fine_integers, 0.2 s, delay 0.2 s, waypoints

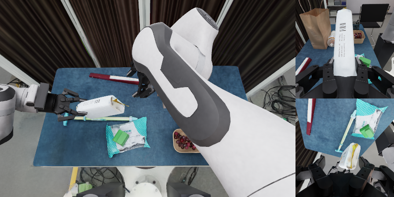R 465 32 359, -5 58 -82, -95 -27 -13, 75. L 416 245 254, 3 -88 -47, -100 -1 -3, 41. Camera 182 -27 874, 40 1 -91, 0 -100 -1
46506,3175,35950,-21270,15332,5456,7487,41629,24509,25419,15599,-15722,9764,4107

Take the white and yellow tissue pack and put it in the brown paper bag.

44434,4117,35198,-18894,15669,7024,7500,41849,24561,26158,15553,-15411,9528,156
